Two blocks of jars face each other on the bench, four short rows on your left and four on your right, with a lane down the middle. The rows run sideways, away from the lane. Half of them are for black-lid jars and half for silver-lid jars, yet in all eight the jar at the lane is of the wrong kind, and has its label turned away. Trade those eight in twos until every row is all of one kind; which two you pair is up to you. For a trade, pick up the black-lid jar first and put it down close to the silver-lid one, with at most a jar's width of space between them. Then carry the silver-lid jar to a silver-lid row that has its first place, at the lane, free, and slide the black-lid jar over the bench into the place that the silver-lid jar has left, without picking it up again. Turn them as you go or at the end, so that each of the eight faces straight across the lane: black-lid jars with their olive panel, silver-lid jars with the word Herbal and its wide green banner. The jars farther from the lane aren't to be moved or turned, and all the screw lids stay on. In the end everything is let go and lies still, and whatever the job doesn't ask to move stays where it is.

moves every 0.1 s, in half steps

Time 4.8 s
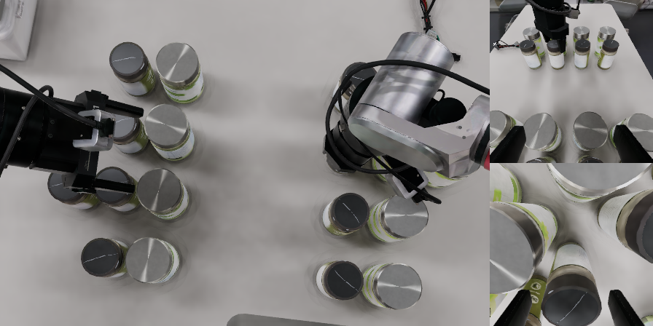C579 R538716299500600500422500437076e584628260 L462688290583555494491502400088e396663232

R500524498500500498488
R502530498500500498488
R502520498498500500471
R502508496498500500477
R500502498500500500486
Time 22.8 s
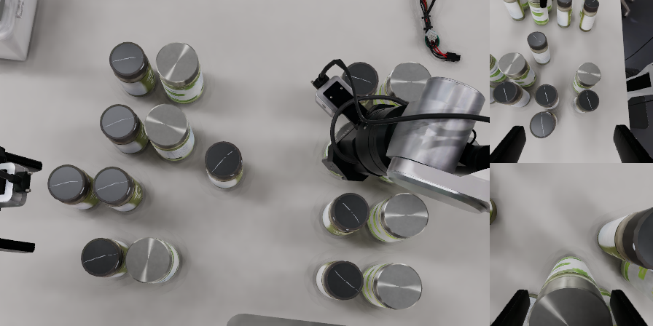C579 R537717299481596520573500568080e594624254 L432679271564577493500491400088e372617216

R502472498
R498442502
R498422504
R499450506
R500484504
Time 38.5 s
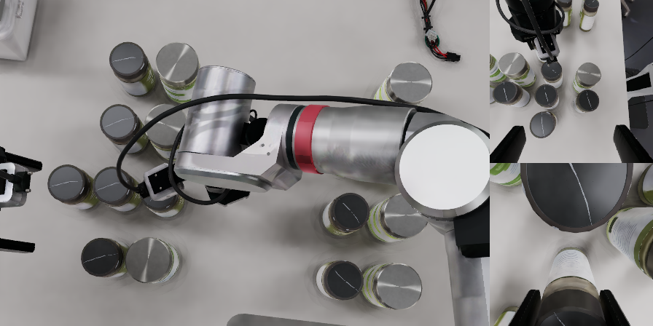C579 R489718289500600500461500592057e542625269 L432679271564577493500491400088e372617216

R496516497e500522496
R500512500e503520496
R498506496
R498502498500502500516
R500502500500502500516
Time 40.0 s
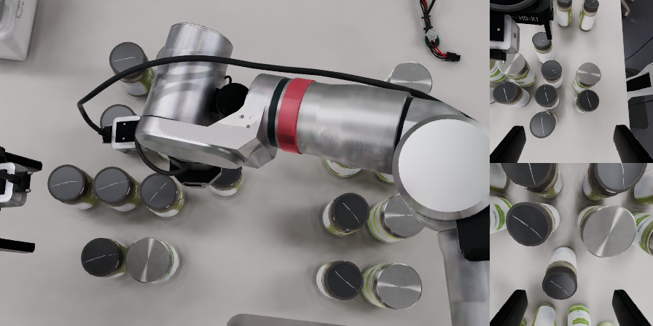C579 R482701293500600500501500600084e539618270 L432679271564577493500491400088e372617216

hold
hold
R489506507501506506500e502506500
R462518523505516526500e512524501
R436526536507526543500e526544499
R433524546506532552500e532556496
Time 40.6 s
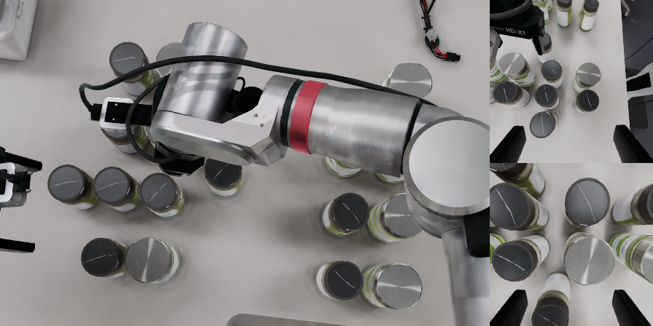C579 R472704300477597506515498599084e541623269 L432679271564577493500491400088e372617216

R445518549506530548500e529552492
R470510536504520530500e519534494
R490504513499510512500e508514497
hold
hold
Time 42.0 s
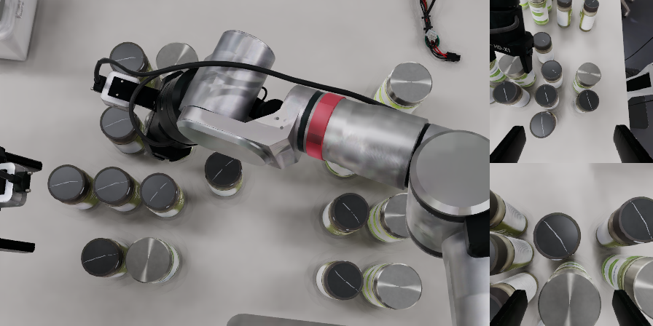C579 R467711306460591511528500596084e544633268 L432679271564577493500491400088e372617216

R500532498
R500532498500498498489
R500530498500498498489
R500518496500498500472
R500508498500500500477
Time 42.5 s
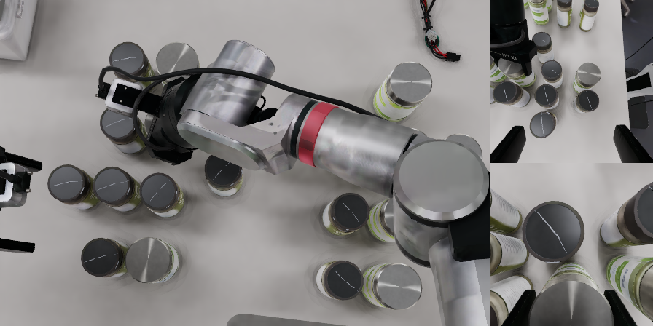C579 R467717306461591511528500596065e542637266 L432679271564577493500491400088e372617216

R500502498502500500487
R500502498502498500487
R502502498500498498487
R510494501
R516488502
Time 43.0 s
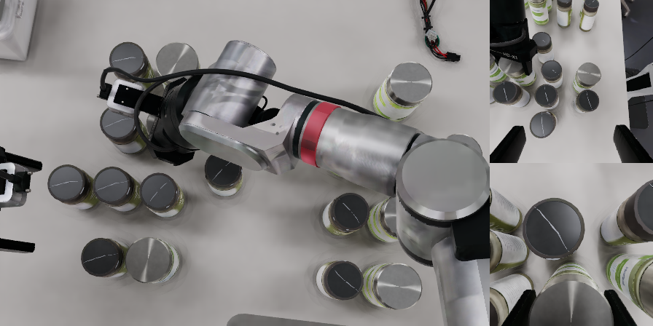C579 R468717305461591511528500596066e542637266 L432679271564577493500491400088e372617216

R527478509
R533470510
R540466513
R542464513
R523478509
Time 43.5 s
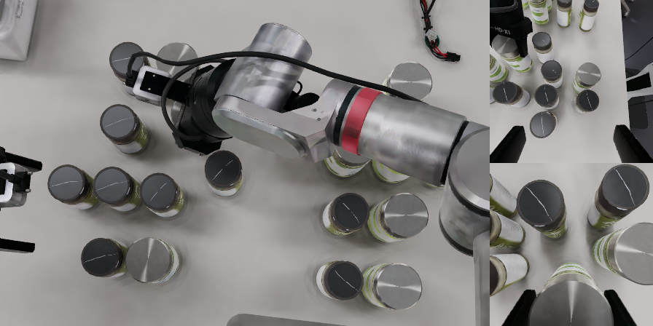C579 R477711308461592511528501596066e552632268 L432679271564577493500491400088e372617216

R505490505
R496494500
R496496500
R496496500
R496496500
R496496500
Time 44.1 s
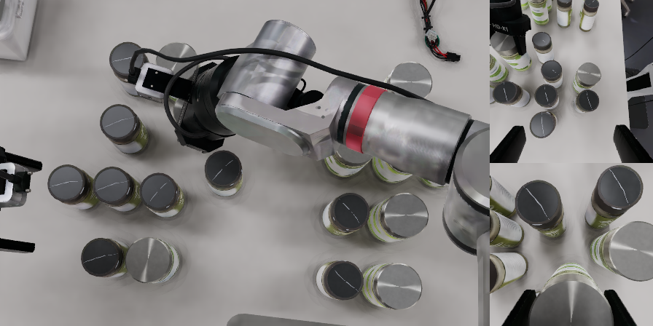C579 R478710308461592511528500596066e553632268 L432679271564577493500491400088e372617216

hold
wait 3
R512500503
R523500505500496500490
R531502508
R531502506
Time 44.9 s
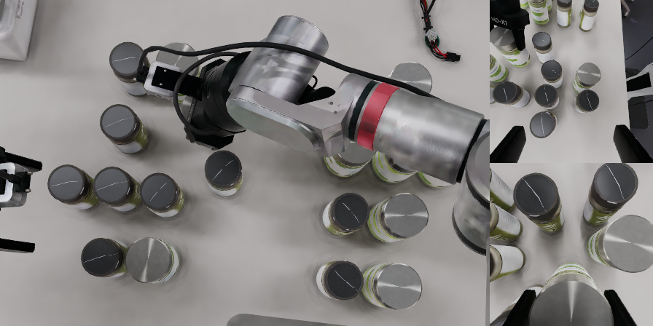C579 R481710309461591511525499597066e556631268 L432679271564577493500491400088e372617216

R531502506498498500490
R531504506
R531504506500500500490
R531502506
R529502507500498500490
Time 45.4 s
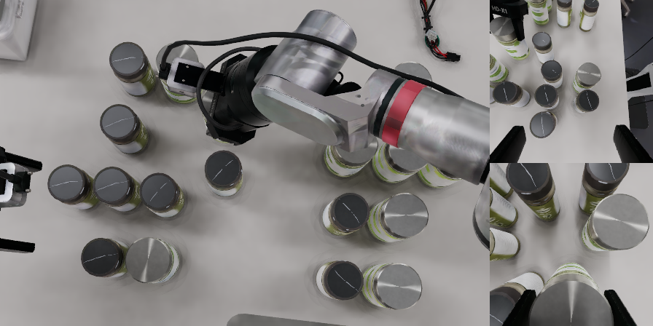C579 R489710311461591510522499597066e561631267 L432679271564577493500491400088e372617216

R531502506
R531504506498498500490
R531504506
R533504508498500500490
R531502506
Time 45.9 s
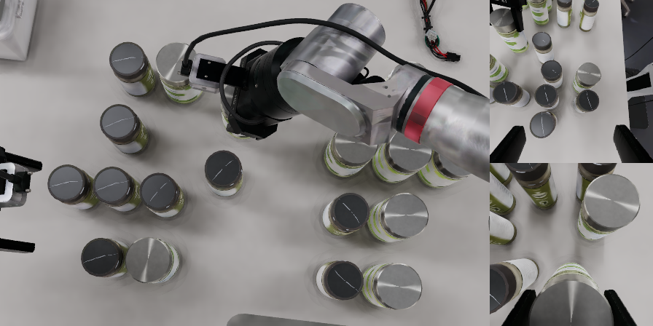C579 R496710313460591508519500598066e566631266 L432679271564577493500491400088e372617216

R529502507500500500490
R531502506500498500490
R531504506498498500490
R533504508
R533504508498500500490
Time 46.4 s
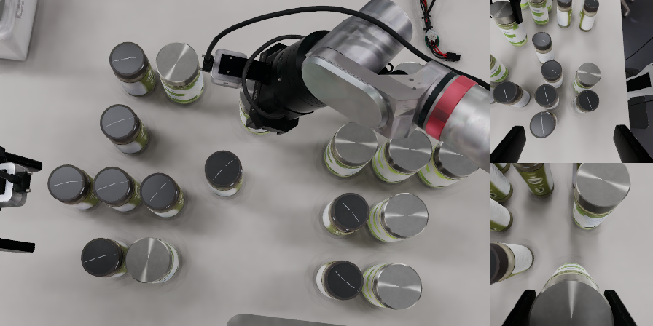C579 R503710314460591507517500599066e569631265 L432679271564577493500491400088e372617216

R533502506500498500490
R531502506
R529504505498498500490
R531504504
R533502508498500500490
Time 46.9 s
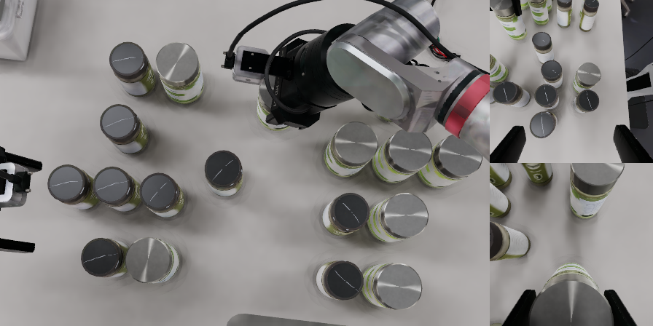C579 R509710316459591506514500599066e572632264 L432679271564577493500491400088e372617216

R533502508
R533504508500500500490
R533504506500498498490
R531502504
R529504507498500500490
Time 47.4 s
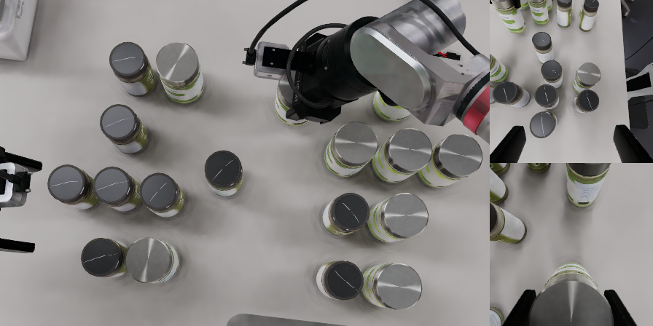C579 R517710318460591505511499599066e575632263 L432679271564577493500491400088e372617216

R533508506498498500490
R533510506
R531508506500500500490
R533508506
R533508506498500500490
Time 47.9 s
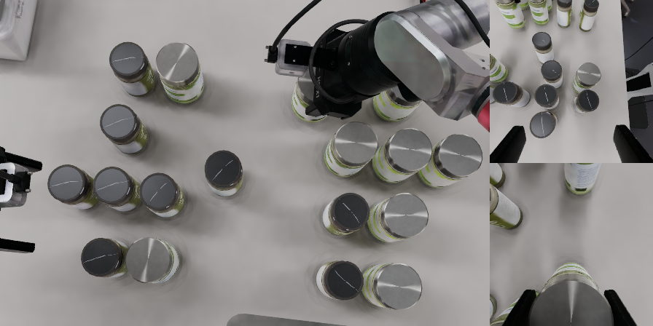C579 R524711320460591504508499600066e576633263 L432679271564577493500491400088e372617216

R533508506498498500490
R529510505
R527512505498500500490
R529512505498498500490
R529512505
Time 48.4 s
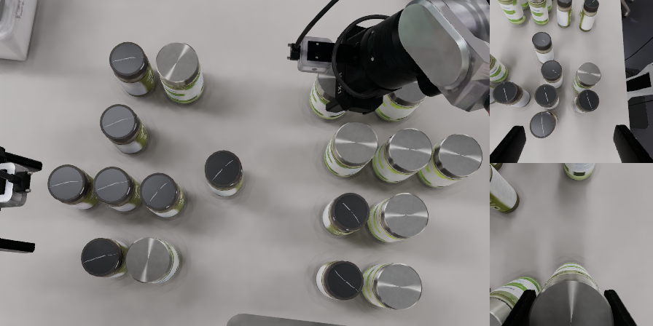C579 R531713321459591502505500600066e576634262 L432679271564577493500491400088e372617216

R529512505500500500490
R529512505500498500490
R529510503
R518508502
R518508502
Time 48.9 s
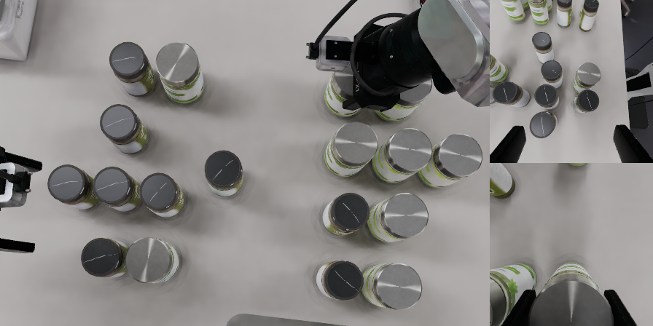C579 R537715323459591502504499600065e575635262 L432679271564577493500491400088e372617216

R523510503
R520510502
R508512499498500500507
R502514498
R500512498
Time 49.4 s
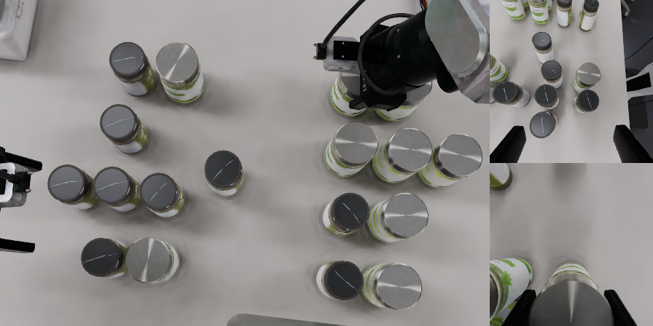C579 R540717323459591502503499600066e573636263 L432679271564577493500491400088e372617216

R502508498
R504504498498502500516
R504502498498502500516
R502488498500502500510
R502472498
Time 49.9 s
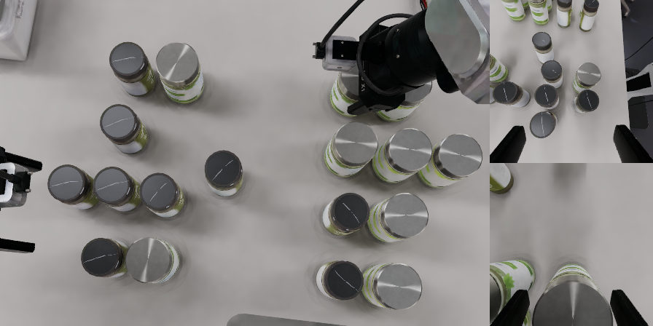C579 R539715323459591502504500600081e575635262 L432679271564577493500491400088e372617216

R506448499
R506426499
R528428485497506506507
R551438470496512515507
R562444462494516517500
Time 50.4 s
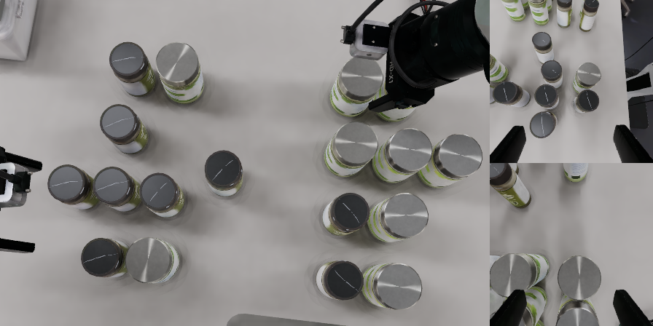C579 R545698319453588503509502600087e589627257 L432679271564577493500491400088e372617216

R560444459492518519500
R558444459492518519500
R560446461492516519500
R558444461494516519500
R560444461494516517500
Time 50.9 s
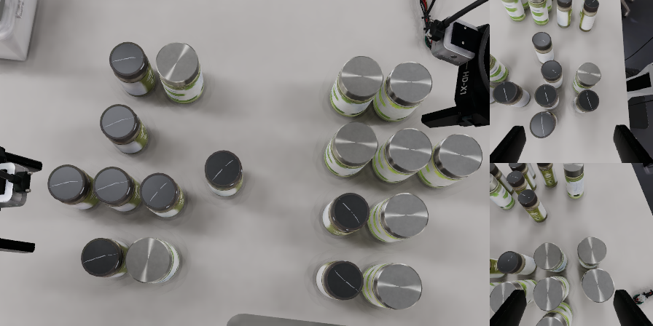C579 R560682309438578506523511597087e604621244 L432679271564577493500491400088e372617216

R537470475495510509500
R513496492
R500504496
hold
hold
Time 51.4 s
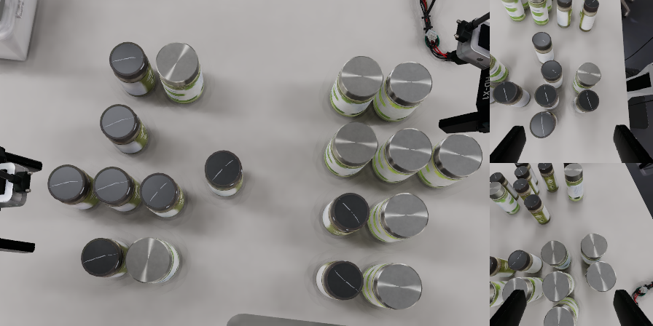C579 R562680307436577507525513596087e607619240 L432679271564577493500491400088e372617216

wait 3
L500502502e500502500
L504504502500500498500e500508502
L508508503498498496500e502518504
L515514506e503526508
L523520509498498496500e506534513
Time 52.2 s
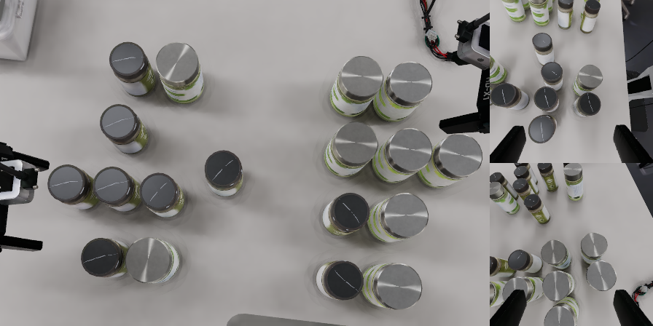C579 R563680307436577507525513596087e607619240 L435682272565576493501490401088e372621218

L531522508495498495500e506540517
L539524509495500493500e511546523
L550526510495502493500e514550531
L559528509493504493500e519552538
L570528510493508495500e524554548
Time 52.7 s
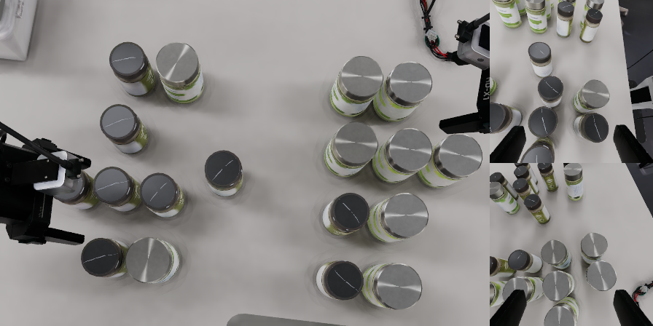C579 R563680307436577507525513596087e607619240 L447689274569571488499484401088e376633225

L580528509493512495500e531554555
L589526503496514497500e538550562
L595524499496518500500e543544569
L598522496498522502500e552538578
L598520494501526506500e558530582
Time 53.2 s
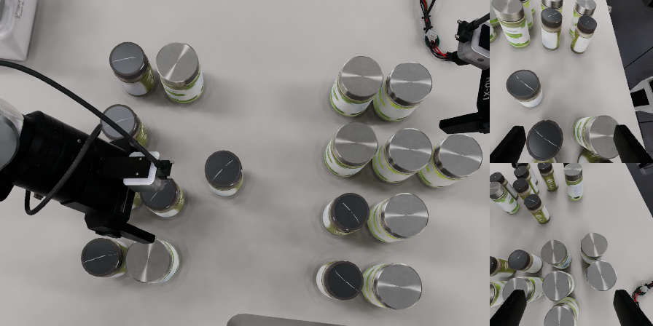C579 R563680307436577507525513596087e607619240 L470696274566571474484480403088e387645242

L595518489501528510500e565520585
L589518487505530511500e569508586
L581518486510530517500e572496584
L569518490515530520500e576486582
L558518493517532522500e577476575
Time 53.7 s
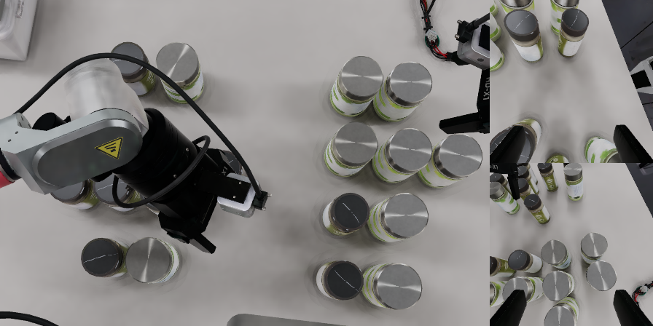C579 R563680307436577507525513596087e607619240 L490701271548580465464482408088e403646262

L544520499521528524500e577466569
L533518506525526525500e574458562
L522516514525526527500e573456554
L513514523527522527500e570452546
L506510530529520525500e563450537
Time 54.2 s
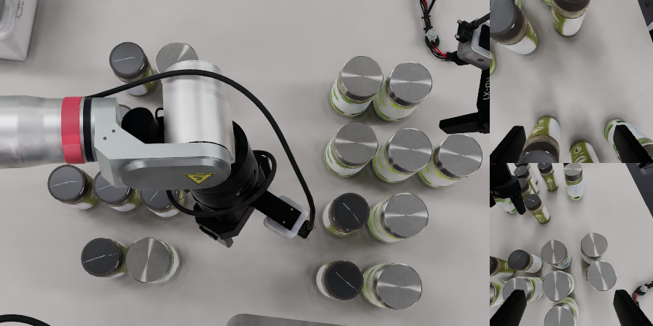C579 R563680307436577507525513596087e607619240 L497706273518596478446491416088e423635278

L502506534529518521500e556452528
L498502536526514519500e549456520
L496500535524512517500e540462515
L496498531520508514500e533468510
L497498525513506509500e523476507
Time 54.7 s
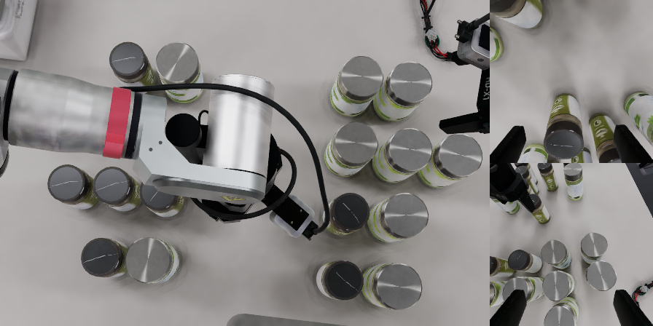C579 R563680307436577507525513596087e607619240 L496707281502600497438499421088e434625282

L498498516509504505500e513486505
L501500506e506494501
hold
hold
hold
hold
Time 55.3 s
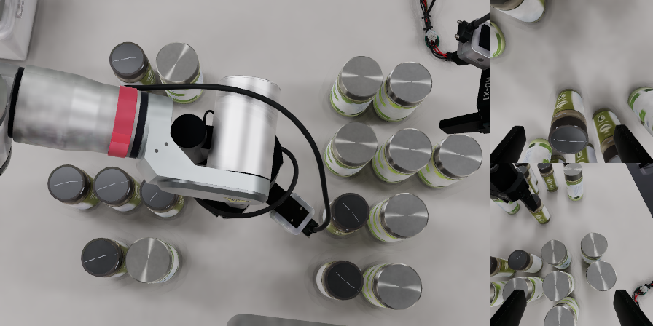C579 R563680307436577507525513596087e607619240 L496707283500600500437500422088e435624283

L500510502500498500460
L502522504500494500460
L500530500500496500467
L500530496500500500487
L498530496e510504501
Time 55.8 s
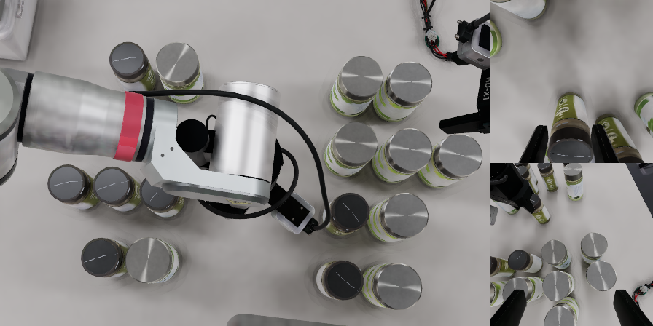C579 R563680307436577507525513596087e607619240 L497712283501600501439501421042e437627282

L498532498e512502501
L498528502
L500528500
L500530496
L492528501
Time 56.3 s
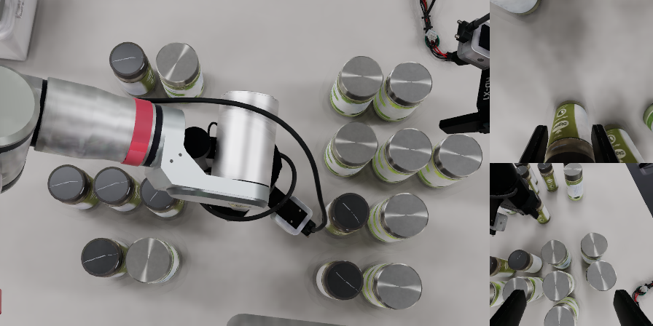C579 R563680307436577507525513596087e607619240 L497720283501600501439501421042e438629282

L487526506
L489522505
L483512510
L478506515
L472504517
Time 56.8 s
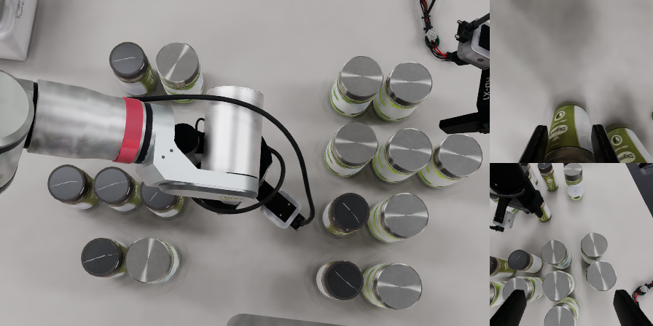C579 R563680307436577507525513596087e607619240 L493723286501600501439501421042e436630281

L474506515
L474506515
L474506515
L472504515
L472502515
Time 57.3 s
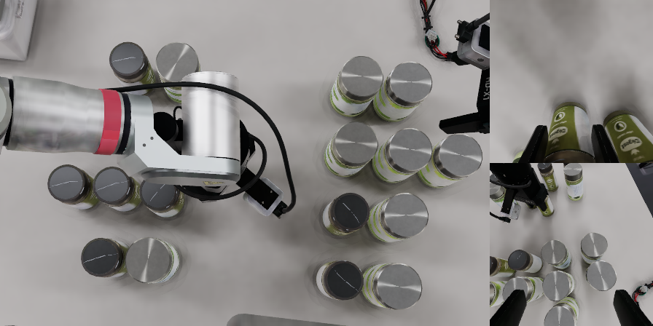C579 R563680307436577507525513596087e607619240 L487723291501600501439501421043e432629281

L474502515
L474504517
L474504517
L474502515
L474502515
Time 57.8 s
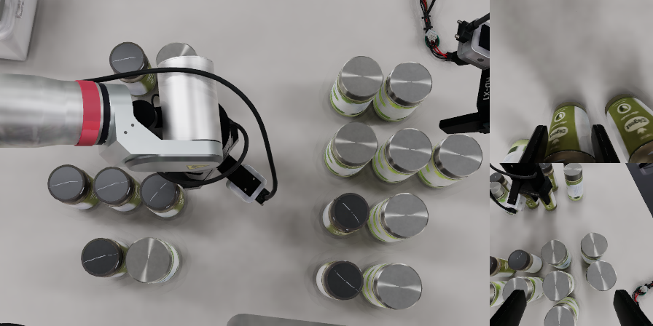C579 R563680307436577507525513596087e607619240 L481723295500600501439501421043e427628281

L474502515
L474502515
L474502517
L474502517
L476500515
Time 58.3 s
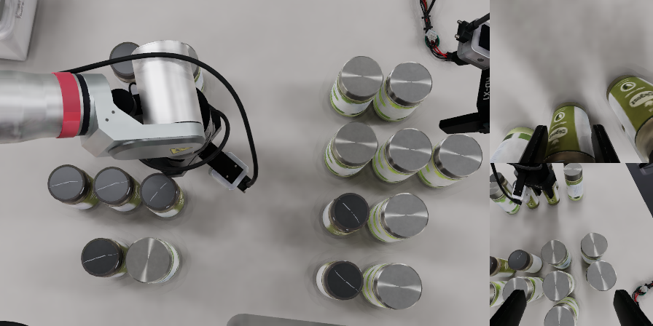C579 R563680307436577507525513596087e607619240 L475724300500600501439501421043e424627280

L485500510
L493502505
L502484498
L507466493
L515426492
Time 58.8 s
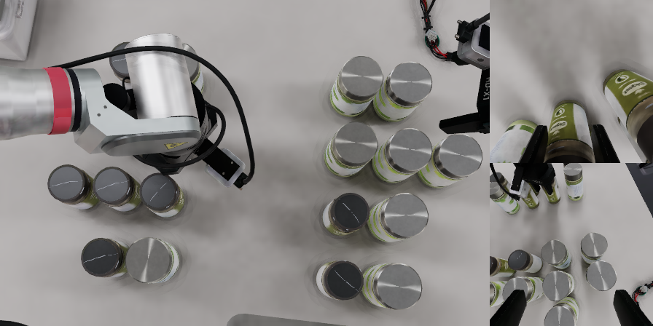C579 R563680307436577507525513596087e607619240 L474720300500600500439500421043e422625280

L517394490
L546404482500500498533
L573428471500500500533
L552462480500502500520
L518488496
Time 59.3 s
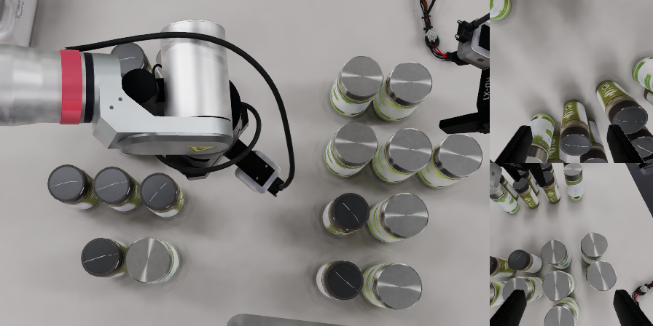C579 R563680307436577507525513596087e607619240 L485701295500600500439500421075e427616282

hold
hold
L512502497e508502501
L545506491498502496500e535508506
L586510482495508493500e567514508
L619514468493510493500e595518507
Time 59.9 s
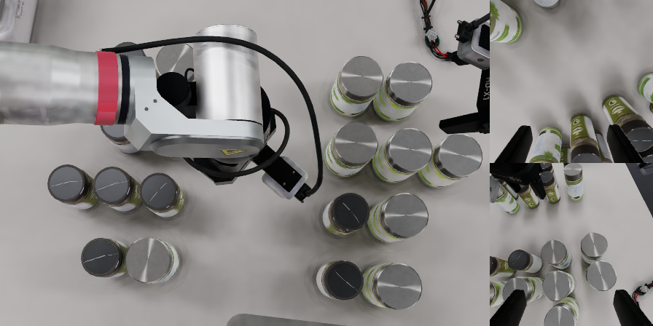C579 R563680307436577507525513596087e607619240 L498703292503600497437500423075e436618283

L637516453493512493500e617520498
L644514439493514491500e621518488
L635512430493514493500e616516478
L616510430495512495500e603514472
L589508439495508495500e579510470
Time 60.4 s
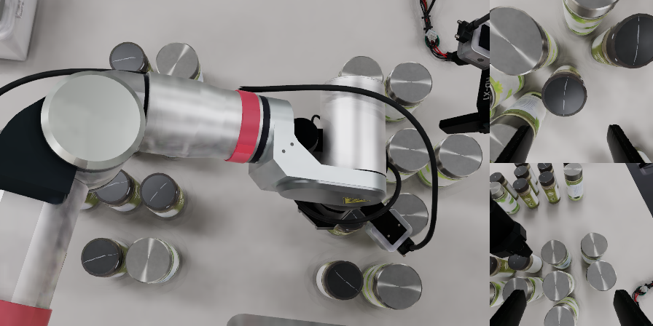C579 R563680307436577507525513596087e607619240 L531706276509599491429500430075e464622279

L554504461498504496500e546506480
L518502486e517502492
hold
hold
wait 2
L500510502
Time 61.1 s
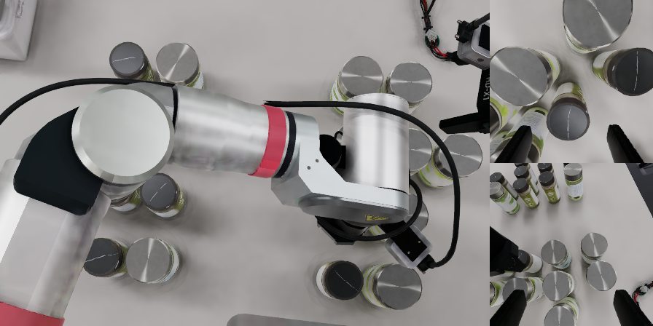C579 R563680307436577507525513596087e607619240 L536707272510599490428501431075e469623277

L500522504
L498530500
L498532496
L500532496
L500532496
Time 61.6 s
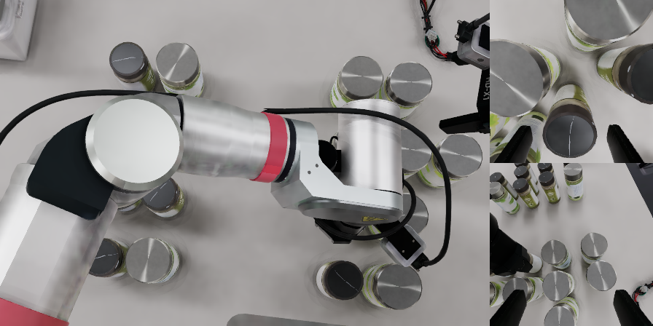C579 R563680307436577507525513596087e607619240 L536713273510599491428501431075e470626276

L500530498
L498530498498500500489
L498530496498500500489
L500518496500500502471
L500508496500500500477
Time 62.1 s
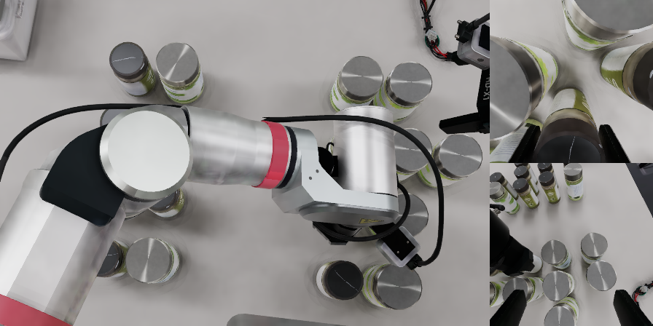C579 R563680307436577507525513596087e607619240 L536719273510599490428501431057e471630274

L500502498498500500486
L500502498498500500485
L500502498500500500485
L492496501
L487488508
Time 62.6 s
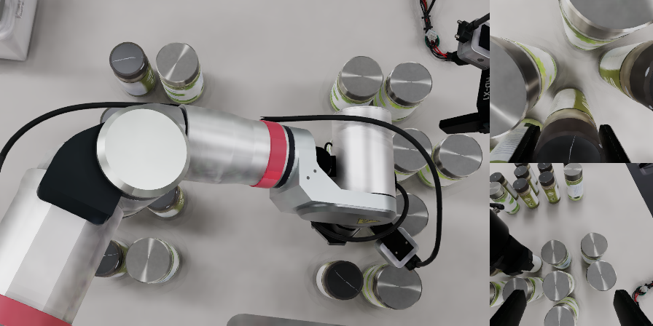C579 R563680307436577507525513596087e607619240 L535719273510599490428500431057e470630275

L478478519
L473470523
L467468528
L465468530
L482478518
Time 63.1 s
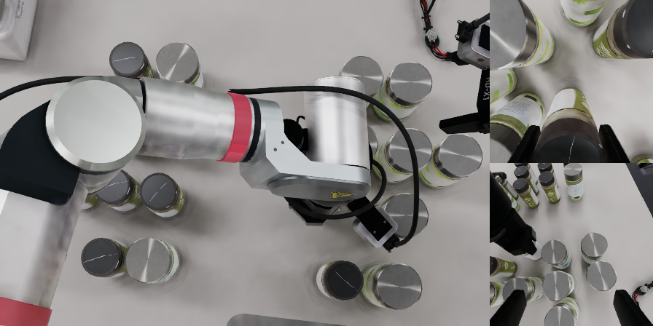C579 R563680307436577507525513596087e607619240 L527713279510599490428500431057e462625279

L497490504
L504496498
hold
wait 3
L493500507500488500490
L482500516500476500490
